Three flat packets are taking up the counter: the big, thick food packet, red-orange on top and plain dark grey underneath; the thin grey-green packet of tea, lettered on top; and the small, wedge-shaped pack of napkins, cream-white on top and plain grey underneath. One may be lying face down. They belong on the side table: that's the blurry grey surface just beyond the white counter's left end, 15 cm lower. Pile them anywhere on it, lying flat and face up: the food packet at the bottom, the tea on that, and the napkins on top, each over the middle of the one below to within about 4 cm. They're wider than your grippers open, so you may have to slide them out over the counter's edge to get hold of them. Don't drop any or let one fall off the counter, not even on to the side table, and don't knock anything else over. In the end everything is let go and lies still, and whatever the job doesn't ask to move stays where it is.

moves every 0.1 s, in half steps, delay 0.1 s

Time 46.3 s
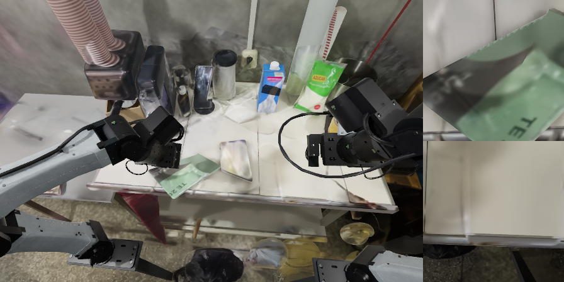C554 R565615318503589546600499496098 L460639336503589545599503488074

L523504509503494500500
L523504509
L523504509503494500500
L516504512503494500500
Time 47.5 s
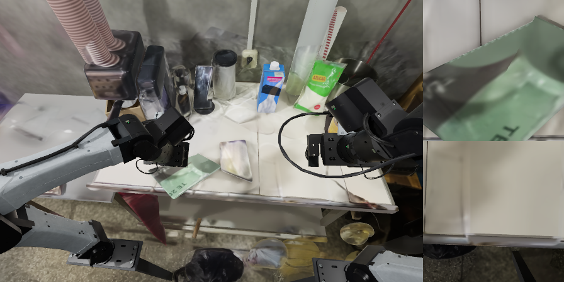C554 R565615318503589546600499496098 L465640337503589545600502490074

hold
hold
hold
hold
L492520521494488501524
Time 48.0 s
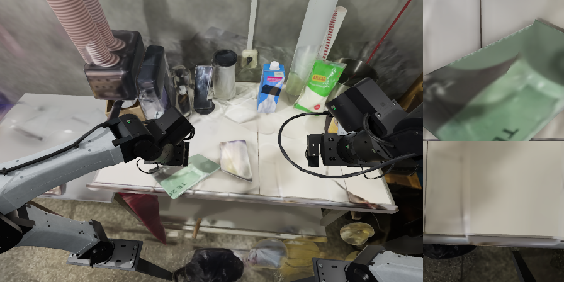C554 R565615318503589546600499496098 L465640337502589546600502491074

L485538543490476500524
L482544543488474499512
L477550547487470498500
L477550550486468495500
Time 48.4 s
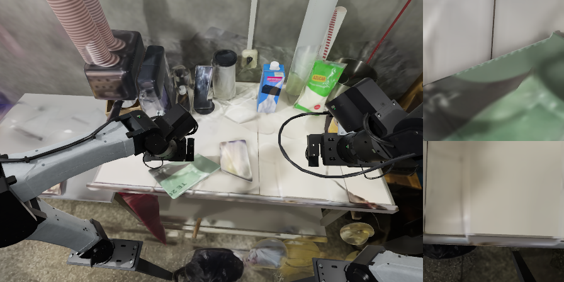C554 R565615318503589546600499496098 L463646343497590543600503501097

L479546547486470495500
L479550544486470495500
L481550548486468492500
L481548545486470492500
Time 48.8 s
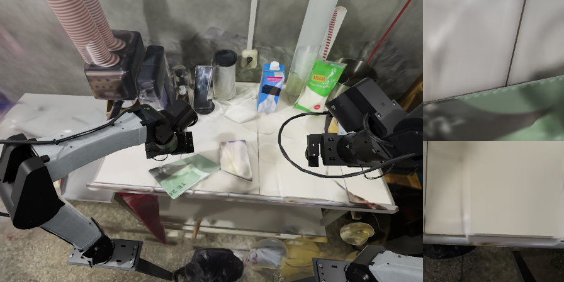C554 R565615318503589546600499496098 L461653351491592538599504515097

L481560538487472494500
L486568534489476492500
L485566528489478495500
L485572514489484495500
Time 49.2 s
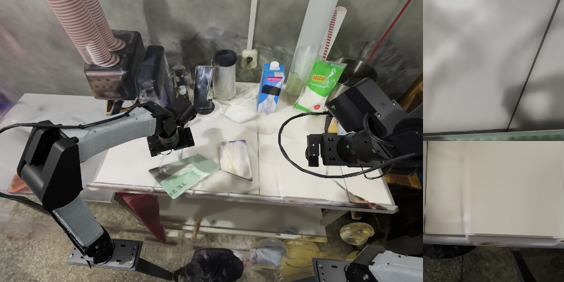C554 R565615318503589546600499496098 L458663360487594532595503530097

L490572508492490494500
L487572494491494499500
L479578478486496502500
L478574475486496502500
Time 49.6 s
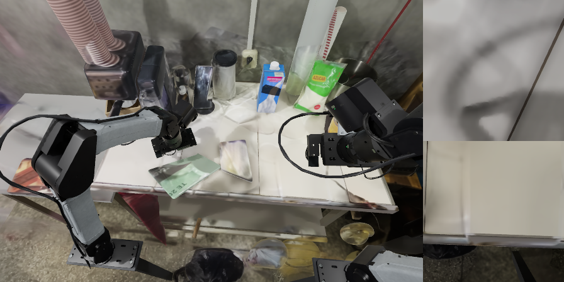C554 R565615318503589546600499496098 L459671364489594532594499535097

L479568478489496502500
L479552478489498502500
L477538477488498504500
L485526470489498502500
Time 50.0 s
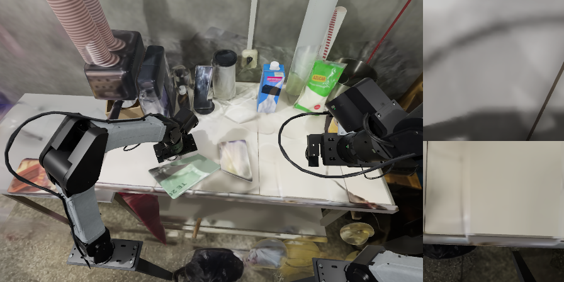C554 R565615318503589546600499496098 L459678363489594531594500535097

L489524460489498502500
L492524448490494500500
L495518441492492501500
L499512436493488500500
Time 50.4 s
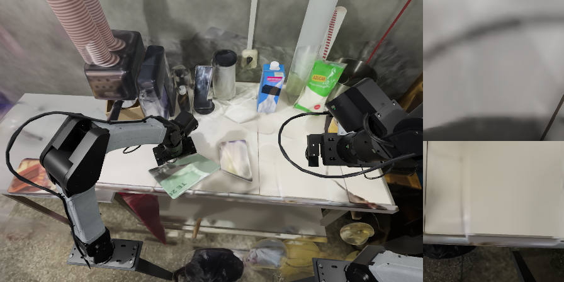C554 R565615318503589546600499496098 L458680361487595529593501537097

L498508433494486501500
L493508434493484500500
L492508438493482500500
L488508450493486500500
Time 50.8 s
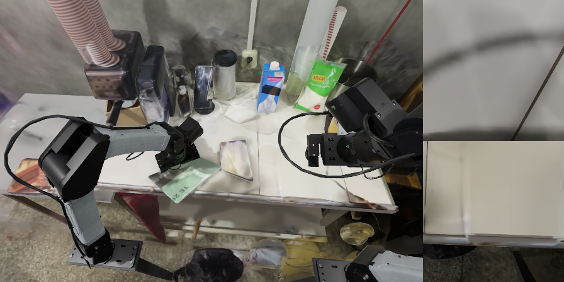C554 R565615318503589546600499496098 L461680355486594530591500542097

L488508462493490500500
L480504476493494500500
L476500486491498499500
L471484492490498500500
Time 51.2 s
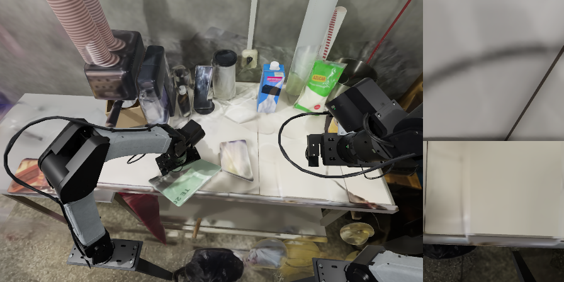C554 R565615318503589546600499496098 L461680353485594530589500546097

L473466496490500500500
L483434500496502499500
L496410502502506497500
L502394501506508495500
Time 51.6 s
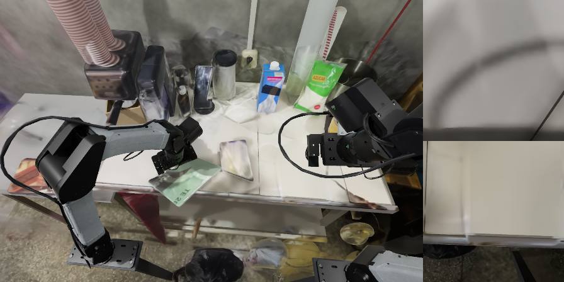C554 R565615318503589546600499496098 L458676352481595525589505546097

L507410490512520501500
L509430480518532510500
L507450469520542517500
L502462462521544522500
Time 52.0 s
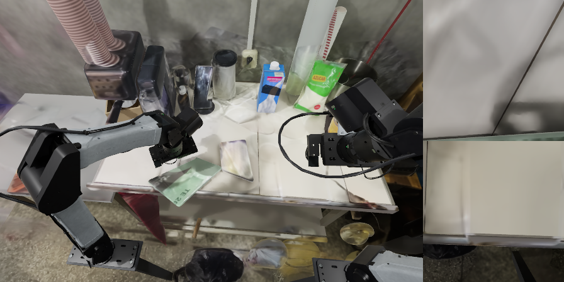C554 R565615318503589546600499496098 L461663351484593534593502538097

L492476460520544527500
L492482463521542529500
L492484463523542531500
L491484464524542529500
